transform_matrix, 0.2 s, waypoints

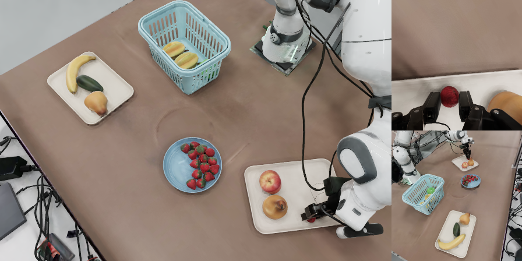R 450 518 31, 24 -14 -96, 79 -55 27, 25. Camera 839 410 966, -31 -34 -89, -74 67 0
matrix: 0.562 0.791 0.240 0.450 0.827 -0.546 -0.136 0.518 0.024 0.275 -0.961 0.031; gripper: 0.025

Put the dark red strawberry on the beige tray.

matrix: 0.563 0.792 0.235 0.448 0.826 -0.547 -0.136 0.515 0.021 0.270 -0.963 0.032; gripper: 0.004
